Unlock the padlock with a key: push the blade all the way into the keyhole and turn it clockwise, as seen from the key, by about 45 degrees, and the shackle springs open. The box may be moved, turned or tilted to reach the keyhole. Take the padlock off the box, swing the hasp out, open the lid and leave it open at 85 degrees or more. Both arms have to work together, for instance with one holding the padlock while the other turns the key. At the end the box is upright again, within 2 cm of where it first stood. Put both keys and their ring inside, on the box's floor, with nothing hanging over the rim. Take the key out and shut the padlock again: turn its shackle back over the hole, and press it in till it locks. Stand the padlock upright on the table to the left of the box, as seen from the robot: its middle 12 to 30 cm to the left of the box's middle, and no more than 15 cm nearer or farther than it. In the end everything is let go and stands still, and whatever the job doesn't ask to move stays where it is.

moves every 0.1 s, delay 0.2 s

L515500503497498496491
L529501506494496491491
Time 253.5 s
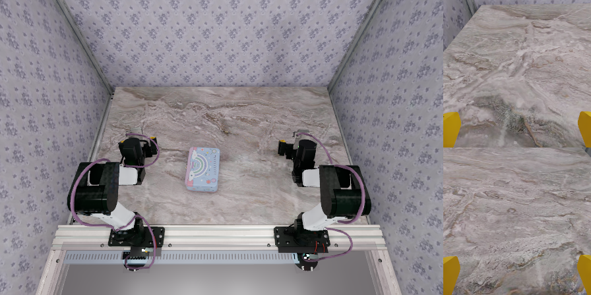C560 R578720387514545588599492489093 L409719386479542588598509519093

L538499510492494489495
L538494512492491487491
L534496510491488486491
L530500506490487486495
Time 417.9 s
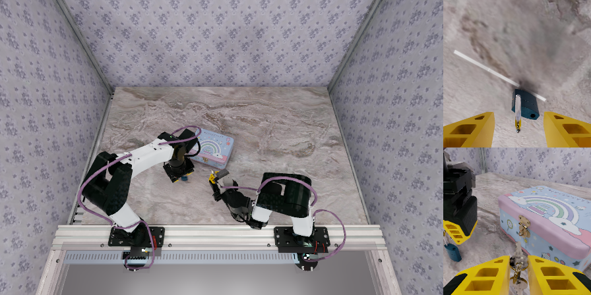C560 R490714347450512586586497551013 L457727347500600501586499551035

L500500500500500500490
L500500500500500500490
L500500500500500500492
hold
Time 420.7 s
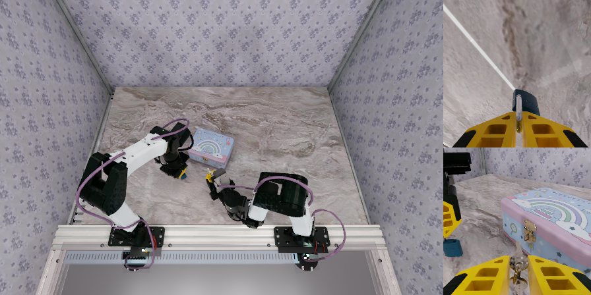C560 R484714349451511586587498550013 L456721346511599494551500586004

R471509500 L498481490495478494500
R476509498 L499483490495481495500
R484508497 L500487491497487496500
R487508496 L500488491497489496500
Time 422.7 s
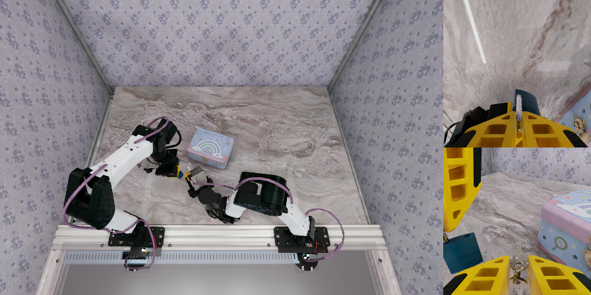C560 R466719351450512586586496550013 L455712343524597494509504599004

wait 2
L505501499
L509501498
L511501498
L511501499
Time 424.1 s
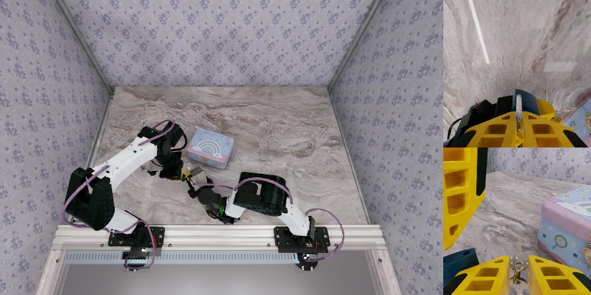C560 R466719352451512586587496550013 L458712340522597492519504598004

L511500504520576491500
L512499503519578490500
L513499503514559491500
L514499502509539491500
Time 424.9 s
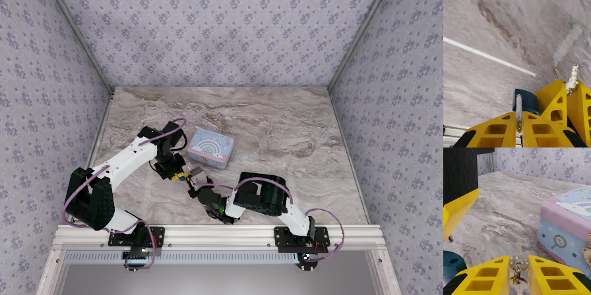C560 R467719352451512587587496549013 L456713341520598494589485544004

L515499502501506493500
L514499502500504494500
L513499502500502494500
L513498502500501494500
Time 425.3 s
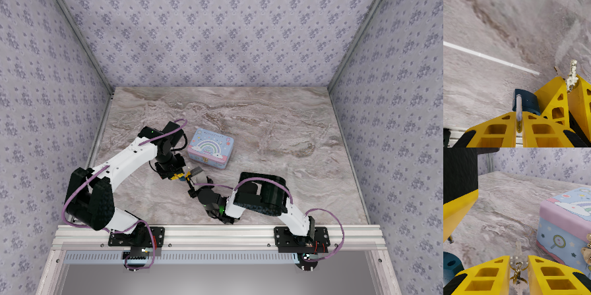C560 R467719352452512587587496549013 L456713341520598494591484538004

R498499499 L512497502500500494500
R498498499 L511497503500500494500
R498498499 L511497503500500495500
R497498499 L510497503500500495500
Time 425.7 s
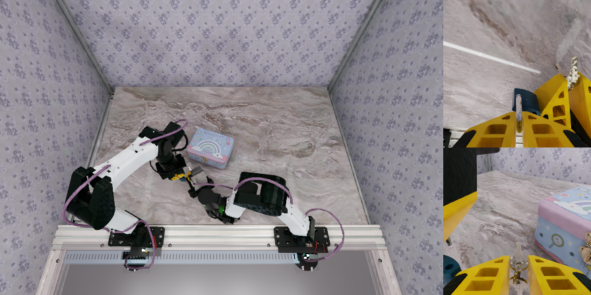C560 R467719352452513587587495548013 L457713341520598493591484538004

R497498498 L510497503501500495500
R497498498 L510496503501500495500
R497498498 L510496503501500495500
R497498497 L509496504501500495500
R497498497 L509496504501499495500
R497498497 L509496504501499495500
R497498497 L509496504501499495500
R497498497 L509496504501499495500
R497498497 L501497506500499491500
R497498497 L495498508499499489500
R496498497 L492498508499499488500
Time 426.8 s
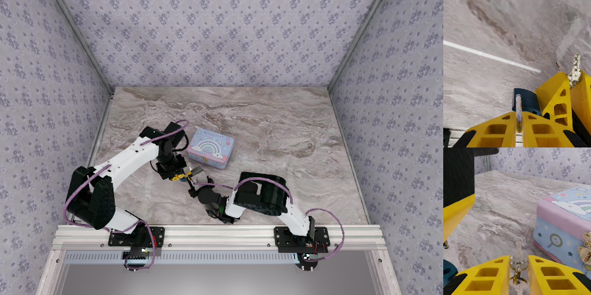C560 R467719352453513587588495548013 L457713341521598492591484537004

R496498497 L494498508495479494500
R497499497 L495499507489458501500
R497499497 L496499507484440505500
R496500497 L495499508480429507500
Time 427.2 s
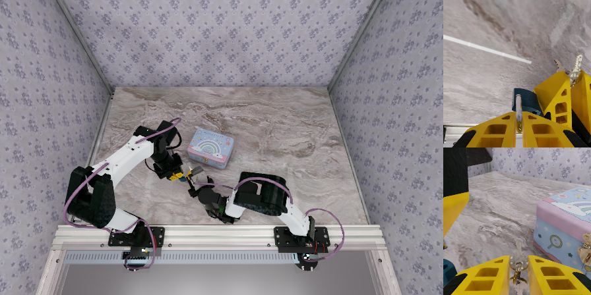C560 R467719353453512587588496548013 L456713341531594488585479548004

R496500496 L494500509479423509500
R496499496 L493500511478420510500
R496500496 L496501512486440509500
R496500496 L499501513494460508500
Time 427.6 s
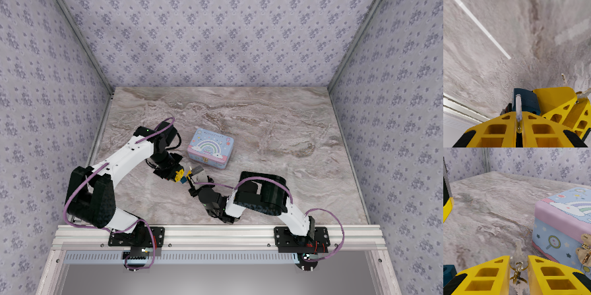C560 R468719353453512588588496548013 L458713338533593485540501592004

R497499496 L500502513500476507500
R497499497 L501501514504485505500
R497499497 L502499514506490504500
R497499497 L502499515507492504500
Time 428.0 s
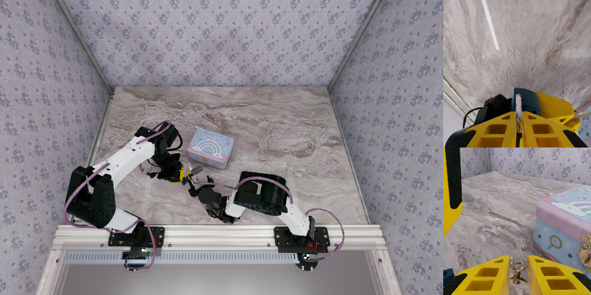C560 R467719353453512587588496548013 L459713337532593483512513598004

R498499497 L503498516508494503500
R498499498 L503497517508494503500
R499499498 L501497519516516500500
L499497521524537497500
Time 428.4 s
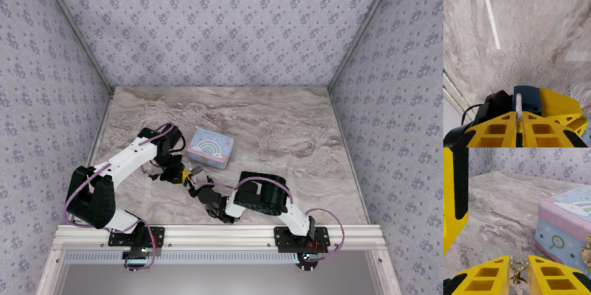C560 R467719352451512586587496550013 L461712335531593482511515598004

L498497522531556494500
L497497523534566492500
L497497524536572491500
L498497525538575490500
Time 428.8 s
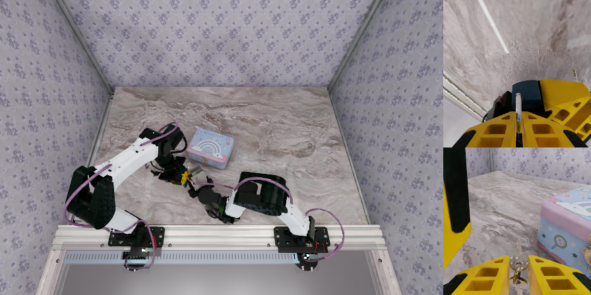C560 R466719352451512586587496550013 L461713334531593481551501586004

L499497526531555492500
L501496526524534495500
L502496526518517496500
L503496526516508497500
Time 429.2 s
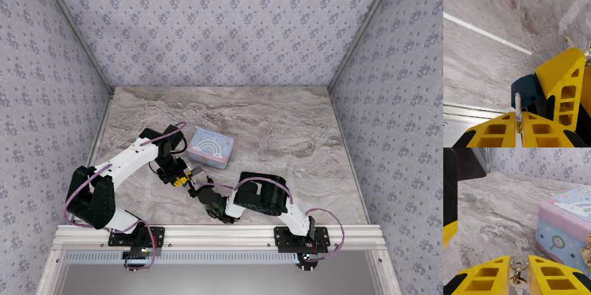C560 R467719352452512587587496549013 L460713334529594481588481543004

L503495527514504497500
L504495527513501498500
L504495527513500498500
L504495527513500498500
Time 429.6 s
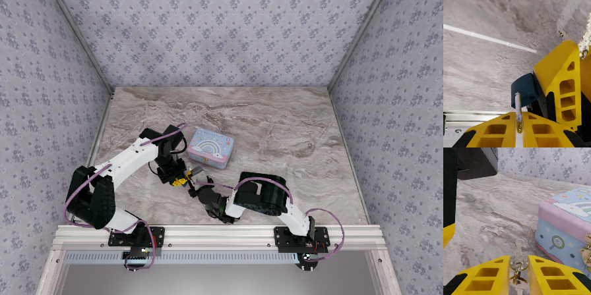C560 R467719352452512587587496549013 L459713334529594480591479536004

L504495527513499498500
L504495526513499498500
L504495526513499498500
L504495526513499498500
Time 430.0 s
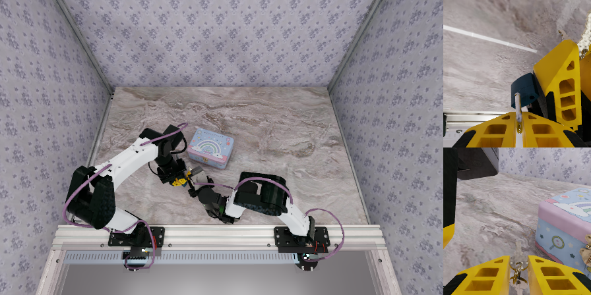C560 R467719352452512587587496549013 L459713334529594480591479535004

L504495526513499498500
L500500500500500500500
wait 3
L494499499498496498490
L488498497495491496497
L485498500493488495497
L484498502492486494497
R501501502 L488499509492487496497
R502500503 L492500513491487496497
R507500508500505500490 L494501514488488498497
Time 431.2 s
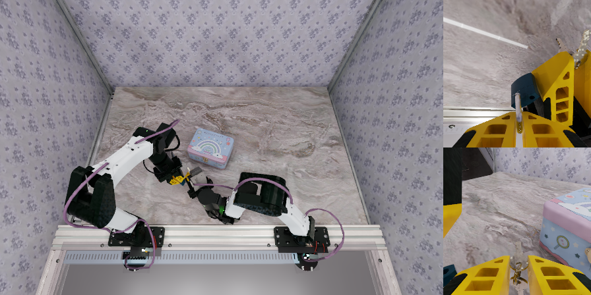C560 R465719350448512584585497553013 L457712338540590481584473547004

R510500512500506500490 L494502512486488498497
R509500512500506500490 L494502505486489500497
R508500510500505500490 L497502495487492502497
R506500506500504500490 L498502489489494504497
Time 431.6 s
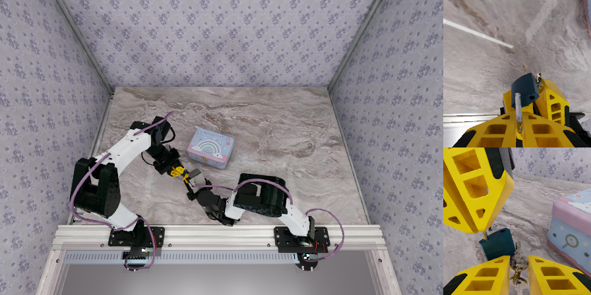C560 R465719350448512585585497553013 L458712345548586481578468555004

R504500504500503500490 L497502487490494505497
R503500503 L498502486490495505497
R502501502 L500501484490495506497
L499501483489496506497
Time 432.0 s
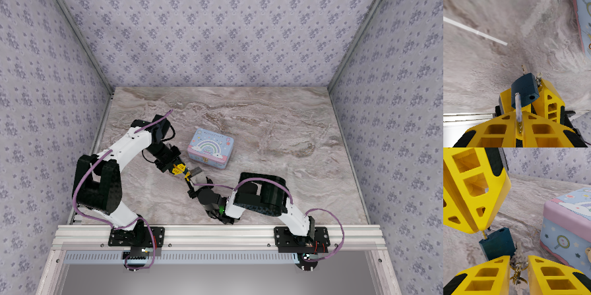C560 R466719351451512586587497550013 L459712347550585483576467557004

L498501482489496506497
R497500498 L498500480489497505497
R497500498 L498500480491504504497
R497500498 L498500480494512504497
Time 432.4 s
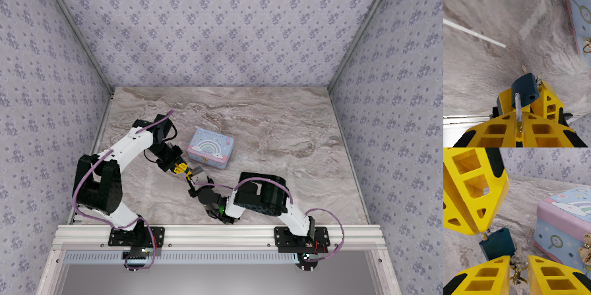C560 R467719352453512587588496548013 L461712347549586484575468558004

R497500498 L498499480495518503497
R496500497 L497499480496522503497
R496500496 L497499479496525502497
R496500496 L497499478497526502497
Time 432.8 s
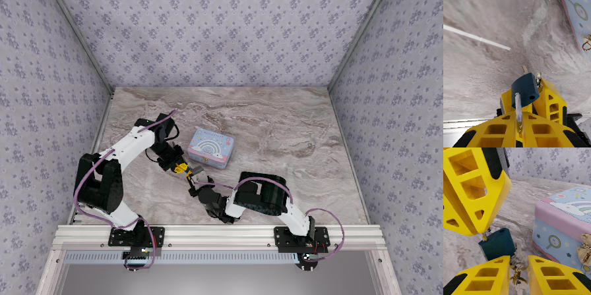C560 R468719353454512588588497547013 L461712348545587482582467546004

R496500496 L497499479497527501497
R496500496 L498498479497527501497
R496500496 L498498479497527500497
R496500496 L499498478497527500497
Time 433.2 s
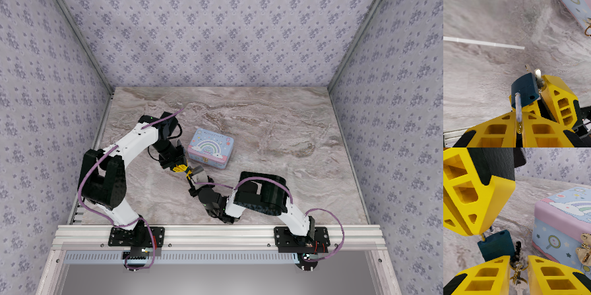C560 R468719353454512588588497547013 L460713348539590478591466523004

R496500496 L500497478497527500497
R496500496 L501497477497527500497
R496500496 L501496477494520500497
R496500496 L502496476491513499497
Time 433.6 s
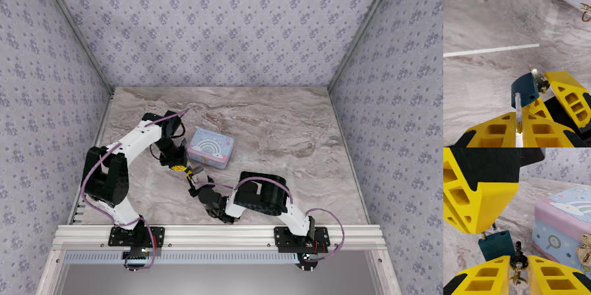C560 R468719353454512588588497547013 L460713349532592478594467497004

R496500496 L502496475489508499497
R496500496 L503496475488505499497
R496500496 L503496475488504499497
R496500496 L503496475487503500497
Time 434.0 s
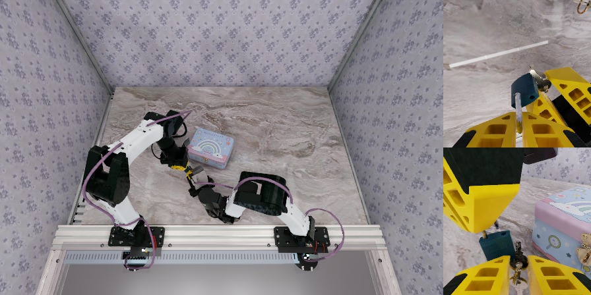C560 R468719353453512588588497547013 L459713350530593478594467487004

R496500496 L503496475487502500497
R496500496 L503496475487502500497
R496500496 L503496475487502500497
R496500496 L503496475487502500497
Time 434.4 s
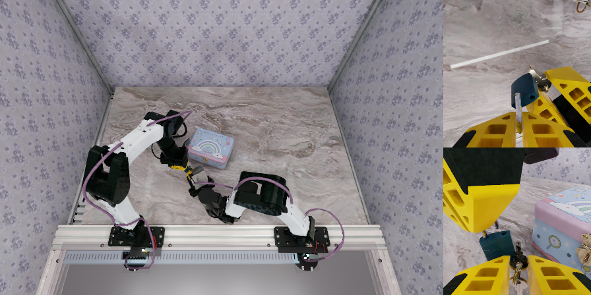C560 R468719353453512588588497547013 L459713350529593478593467486004

R496500496 L503496475487502500497
R496500496 L503496475487502500497
R496500496 L503496475487502500497
R496500496 L500500500500500500497
R496500496
R496500496
R496500496 L500500498
R496500497 L493500496
R497500497 L487500494
R497500497 L480501493498498502497
R498500497 L475502492498496503497
R514496494499498499490 L472503493497493507497
R530493491497497498490 L470505494497491510497
